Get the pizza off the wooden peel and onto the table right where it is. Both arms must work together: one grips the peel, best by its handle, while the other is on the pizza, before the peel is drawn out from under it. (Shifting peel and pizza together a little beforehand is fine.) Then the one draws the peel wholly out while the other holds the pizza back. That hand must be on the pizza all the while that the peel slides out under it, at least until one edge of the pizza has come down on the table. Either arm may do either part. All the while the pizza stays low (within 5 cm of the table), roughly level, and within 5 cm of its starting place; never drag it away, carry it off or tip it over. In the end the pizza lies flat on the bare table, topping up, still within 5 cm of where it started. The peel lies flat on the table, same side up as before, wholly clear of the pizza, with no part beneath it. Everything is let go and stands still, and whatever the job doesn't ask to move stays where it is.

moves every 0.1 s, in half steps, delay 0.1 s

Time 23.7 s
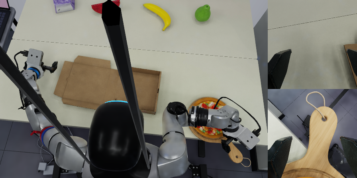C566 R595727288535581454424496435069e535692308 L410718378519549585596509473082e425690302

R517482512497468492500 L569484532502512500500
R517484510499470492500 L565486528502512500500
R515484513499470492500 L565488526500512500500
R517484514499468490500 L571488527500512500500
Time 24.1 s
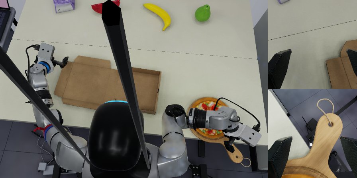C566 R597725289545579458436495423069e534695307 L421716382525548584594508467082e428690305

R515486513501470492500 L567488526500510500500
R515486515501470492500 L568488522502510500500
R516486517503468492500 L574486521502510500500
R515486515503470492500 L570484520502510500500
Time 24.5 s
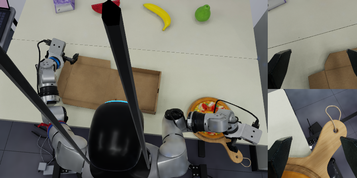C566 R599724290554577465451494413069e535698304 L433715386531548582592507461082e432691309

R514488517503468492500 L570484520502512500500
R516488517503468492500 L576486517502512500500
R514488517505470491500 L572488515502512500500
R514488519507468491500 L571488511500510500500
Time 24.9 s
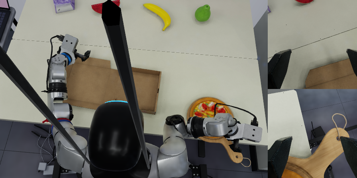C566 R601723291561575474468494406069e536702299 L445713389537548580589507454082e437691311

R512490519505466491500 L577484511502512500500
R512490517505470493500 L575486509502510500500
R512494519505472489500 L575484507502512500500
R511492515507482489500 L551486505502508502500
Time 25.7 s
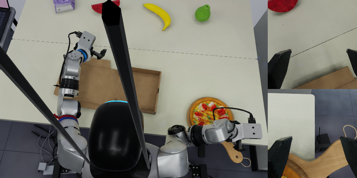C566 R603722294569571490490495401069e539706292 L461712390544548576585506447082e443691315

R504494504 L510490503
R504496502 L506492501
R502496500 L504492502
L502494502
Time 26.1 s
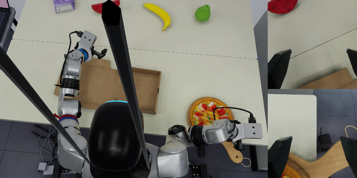C566 R603722295570571491491497400069e539706292 L462711391544548576584507447082e444690315

hold
hold
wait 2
R513494507499486492500 L518502500498502498500
R526488516498472484500 L534502501498504498500
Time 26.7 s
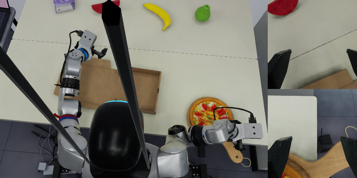C566 R604722295571570492491498400069e539707291 L463711391545547576584507446082e444690315

R528486523500464482500 L558502501498508500500
R523486528503462486500 L570504499496510502500
R514492521503472492500 L556504499496508502500
R512494517503474492500 L556506495496508502500
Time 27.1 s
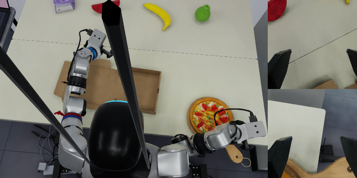C566 R608719297577563506510497401069e542709283 L473710391549548573581505442082e449689317

R509496515503472494500 L564506494496510502500
R509494511501476494500 L558504495498508502500
R507494511502474496500 L556504493496508502500
R509496509502472496500 L565504488496510502500
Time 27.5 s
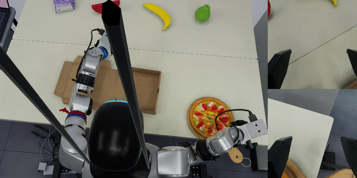C566 R610718300578560519525497403069e545710277 L484710390553549569578504437082e454688318

R509498505502476496500 L557504489496508502500
R505498508504476498500 L557506487498508502500
R505498506504474498500 L565506484498510502500
R506498501502478498500 L557504487498508502500
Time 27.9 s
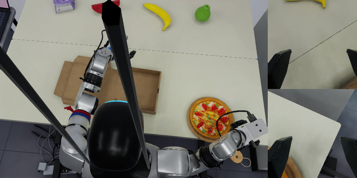C566 R610718302575558532541497409069e547709269 L494711388556550566575504433082e459687318

R506498501502476498500 L561504482498510502500
R504496500504474500500 L564502478498510502500
R504496498502478500500 L554502481498508502500
R504496498502478500500 L558504476498510504500
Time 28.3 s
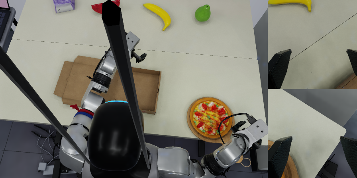C566 R610718303569557545556497417069e550707261 L506711385560551561570503429082e465686318

R504498496502476500500e515476448 L566506472498510504500
R503498494502480500500e514478453 L552504477498508504500
R500496496502478502500 L556504473498510502500
R502494496502476502500 L561506468498510502500
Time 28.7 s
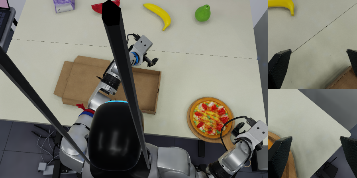C566 R609718304561558555568498427069e552704254 L516711380563552557566502425082e471685317

R505494489500480500500 L554506473498508502500
R503496490500480500500 L557502468498510502490
R501494490500476500500 L563504462498512502490
R505494487500480500500 L549506467498508502494
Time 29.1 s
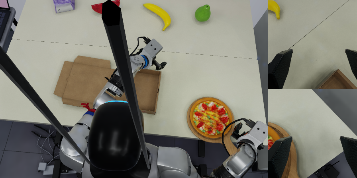C566 R607719304550559564579499439069e554700249 L526712375566554553562502421075e476683316

R503494488498480500500 L555504463498510500489
R501494486498478500500 L562502456498510500489
R503494486498482500500 L549504463500508502494
R504494484496482500500 L550506457498510500489
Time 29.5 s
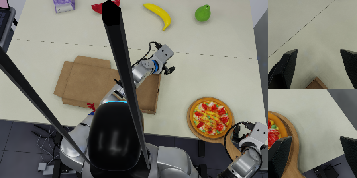C566 R605719304537561570588500453069e556696245 L536712368568555548557502418062e481681314

R502494484496478498500 L556504453498512500489
R504494482496482496500 L548504459498508500494
R502496482494480497500 L552506453496510500489
R502494482494478499500 L553508447496510500489
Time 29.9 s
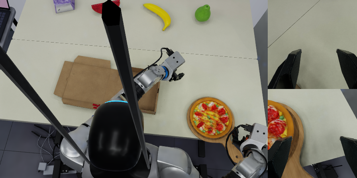C566 R603720303525563573594501467069e558692243 L545712361571556544552502414049e486679311

R504494482494482497500 L542510454496508500494
R502496480494482497500 L541510448496508500489
R500496480492478497500 L547506441498510500489
R504494482492480497500 L537504450498508500494
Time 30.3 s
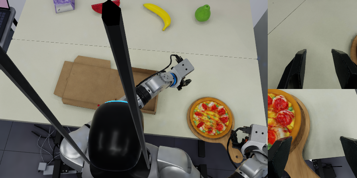C566 R600721302513566574598501482069e560689243 L553713352573557539547501412034e490677308

R502494482492480497500 L537508444496510500489
R498496478492478497500 L542506438496512500489
R500496480491482495500 L533506449498508502494
R500496480491480495500 L535510440496508500489
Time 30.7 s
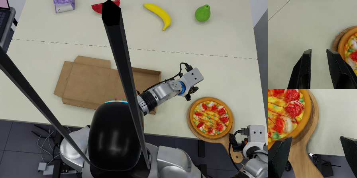C566 R597722301500570572600501498069e561686243 L560713342575558534541501409021e494676304

R498496480489476495500 L536514432494510501489
R502496482491480495500 L527508447498508500494
R500498482491480495500 L527508445496508500489
R498498480491480493500 L525508447496508500489
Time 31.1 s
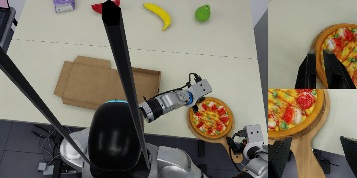C566 R594723299490574567599501514069e563684244 L566715332576558528535499406006e497675299

R498496482491480493500 L520508456
R500496482491482493500 L518508458498506500500
R502496484493484493500 L515506466
R503496486493486493500 L511506473498504500500
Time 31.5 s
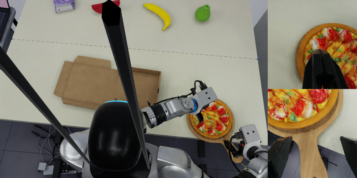C566 R591724297481577561596501528069e564683244 L569715325577559526532499405000e499674296

R505494487495490494500 L510506477
R507492487495494494500 L508506479498504502500
R507494485495490494500 L508504481
R503496486493486493500 L506504483
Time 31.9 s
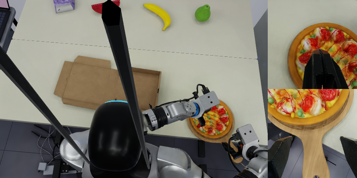C566 R589725296477579557593501537069e564682245 L571715321577559524530499405000e500674295

R503496486493484491500e508476499 L506506481498502502500
R503494488495486492500e508474499 L505508485
R506492495500494496500 L503506490
R510490499 L502506496
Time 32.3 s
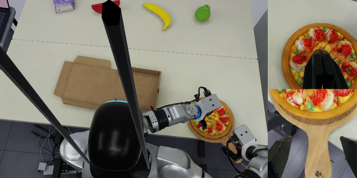C566 R587726293472583549588501548069e565679245 L572715318578559523530498404000e500674294

R514490499502504496500 L502506498
R516488498502504496500 L500506498
R516488498502504496500 L502506498
R516488498504506496500 L502506498
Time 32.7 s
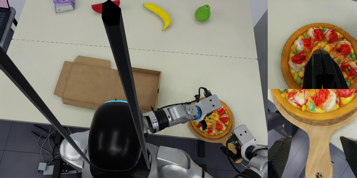C566 R587726293472583549587501548069e565679245 L572715318577559523529498404000e500674294

R512490499504504496500 L502504500
R508494499
hold
hold
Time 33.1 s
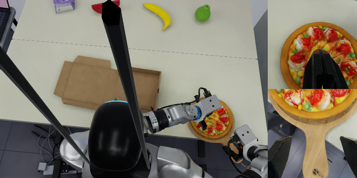C566 R588725293474582550588499547069e565678245 L572716318577559522530498404000e500674294

hold
hold
R500516500 L499518492
R500528500 L499530488500502500500
R498532498 L499532488
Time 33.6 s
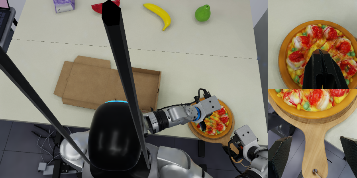C566 R589726294474582551589499547069e565679245 L571718317577560522529497404000e500675293

R500530496 L499524494
R500526498 L498520496502502500500
R500522500 L498518498
R498520498 L500514496
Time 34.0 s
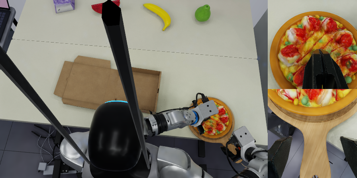C566 R589730294474582552589499546069e565681246 L571723315577560521529497404000e500677293

R498516498 L500510498
R498514498 L502506500
R500516500e503498506 L502506500
R500518500 L500510500
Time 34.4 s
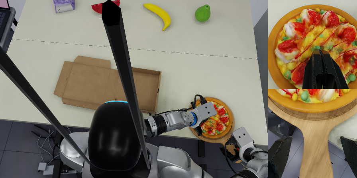C566 R589733293475582551589499546069e565682247 L570726315577560521529497404000e499679293

R498512500 L500508500
R496508500 L498506498
R496508496 L496506498
R496508496 L498506498
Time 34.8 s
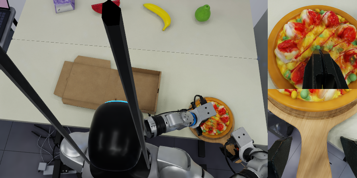C566 R589733294475582552588497547069e565682247 L570726315578559522528498404000e499680292

R496508496 L498506498
R496508496 L498506498
R496508496 L498506498
R496508496 L498506498
R496508496 L498506498
R496508496 L498504498
R496508496 L498504498
R496508496
R496508496
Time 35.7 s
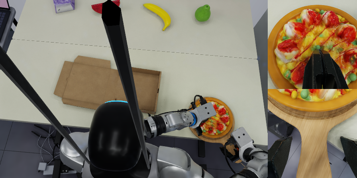C566 R589733294475582552588497547069e565682247 L570726315578559522528498404000e499680292

R502502484
R507496471
R506496475496502502460
R503498488498502502460
R500498500500500502460
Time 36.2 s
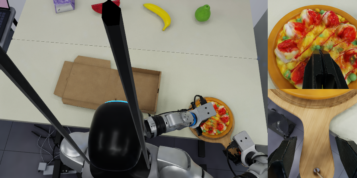C566 R590733290475583550589499546048e565682246 L570726315578559522528498404000e499680292

R500498502500500500460
R500498502500500500460
R498498502500500500460
R505498506
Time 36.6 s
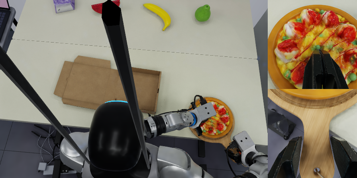C566 R590733290475583550589499546041e565682247 L570726315578559522528498404000e499680292

R509498509502502498490
R515498513502504498490
R520500518502508496490
R526500524502512496490
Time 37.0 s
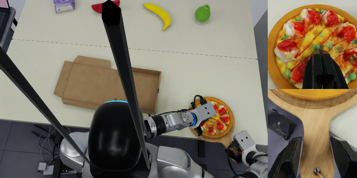C566 R591733291474582550589500546041e566682248 L570726315578559522529498404000e499680292

R531498525501514494490
R535498527501518494490
R535498527501518494490
R535498529501520494490
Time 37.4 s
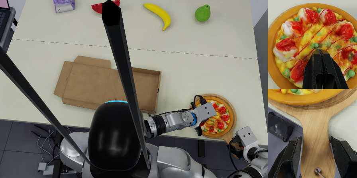C566 R594733295477582552591500541041e567682251 L570726315578559522529498404000e499680292

R535498529501522494490
R533500527501522494490
R531500527501522494490
R531500527501522494490 L500502500
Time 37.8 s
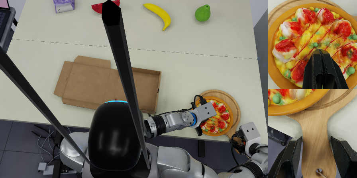C566 R597733299483582554595499532041e568683255 L570726315578559522529498404000e499680292

R531500527500522496490 L498504500
R529500527500524496490 L498504500
R529502525500524496490 L498506500
R525502526500522496490 L498506500
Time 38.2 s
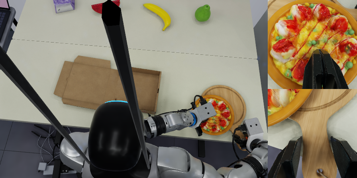C566 R602733303490582556598499520041e569683258 L570727315578559522528498404000e499680292

R523502526498520496490 L500502502
R518502524498520498490
R518502524498520498490 L500500504
R518502524498520498490
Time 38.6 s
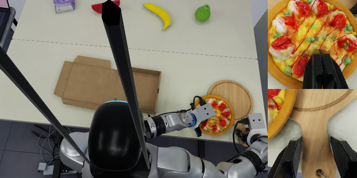C566 R605733308498582557600498506040e569684262 L570728315577560521528497404000e499681292

R516502525498520498490 L500500504
R514502525496520498490
R515502527496522498490 L500500504
R515502527498522498490 L500500504
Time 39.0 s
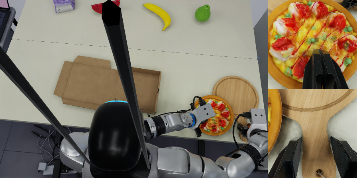C566 R608733313505582556600498493040e569684266 L570728314578560521528497404000e499681292

R515502527498520498490 L500500504
R512502525498518498490 L500500504
R510502523496516498490 L500498504
R510502519496514498490 L503496506
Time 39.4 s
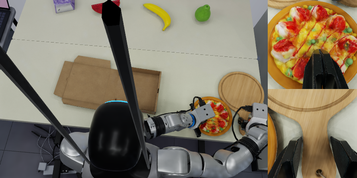C566 R610733318512582556598499480040e569684270 L570729314577560521528497404000e499681292

R507502515496512498490 L503496506
R507502513496510498490 L502496504
R505502514498508498490 L502498504
R505502514498506498490
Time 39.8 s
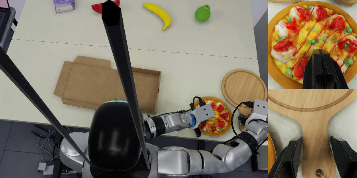C566 R612733321516582554596499472040e569684274 L570729314577560521528497404000e499681292

R503502512498504498490
R501502510
R501502506
R498502504
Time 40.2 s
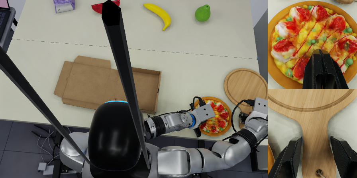C566 R613733322518582554595500468040e569684276 L570729314577560521528497404000e499681292

hold
R498502504
R498502504
hold
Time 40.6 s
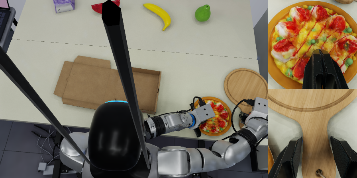C566 R613733322519583553595499468040e569684277 L570729314577560521528497404000e499681292

hold
hold
hold
hold
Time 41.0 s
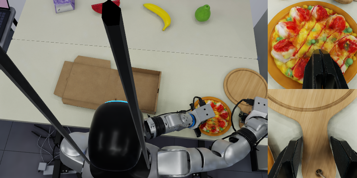C566 R613733323519583553595498469040e569684277 L570729314577560521528497404000e499681292

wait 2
R500500500500500500514 L504488502
R500500498500500500511 L506474503
R500496500500500500511 L513456505
R502488500 L516446502
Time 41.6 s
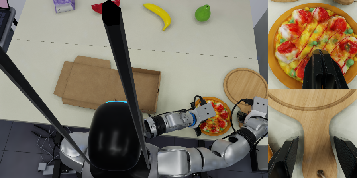C566 R612733323518583553595498470050e569684277 L570726315576561522528500404000e499680292

R502470500 L514440503496500496540
R504450500 L513440505496498496540
R502430502502502500511 L509440507494498497540
R498422502504502500511 L503442514494496497540
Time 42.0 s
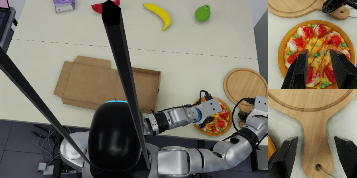C566 R613729322519584551595497470054e569682275 L572716316577560523527501404037e500676293

R494424501504502502524 L496450522494494497538
R492426501504500502519 L494456525494492497522
R494450503504500502510 L498470516496496498507
R498474502 L501482506
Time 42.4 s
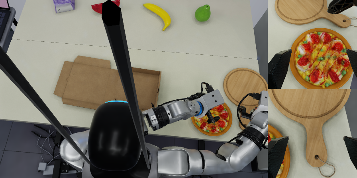C566 R612718322519584551595497470080e571678273 L571708321576560525531500405081e500672295

R500488502 L502496500
R502488502 L504496500
R502488502 L504494502
R502488502 L504494502e498506502
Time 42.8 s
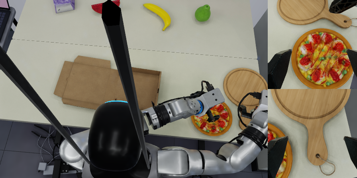C566 R611716322518584551595498470080e571677272 L571707321575561525531500405081e500669295

R502492502 L502496502e498508502
R502496500 L500496504
L501500494
L503502492
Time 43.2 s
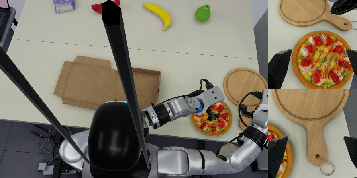C566 R612715322519583552595498469080e571676272 L571707322576560525532498405081e500669295

L503502494
L502502496
hold
Le498508502
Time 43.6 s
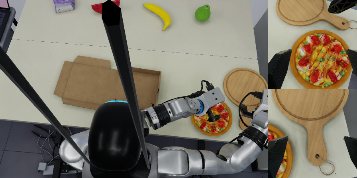C566 R612715322519583552595498469080e571676272 L571707321576560524531498405081e500669295

Le498510502
Le498510502
Le498510502
Le498510502
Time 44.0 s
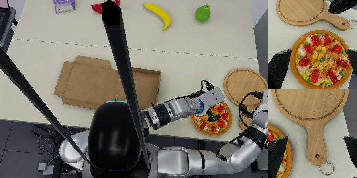C566 R612715322519583552595498469080e571676272 L571707321576560524531498405081e500669295

Le498510502
Le498510502
Le498510502
Le498510502
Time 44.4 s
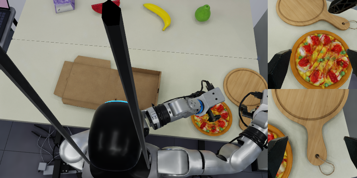C566 R612715322519583552595498469080e571676272 L571707321576560524531498405081e500669295

Le498510502
Le498510502
Le498510502
Le498510502
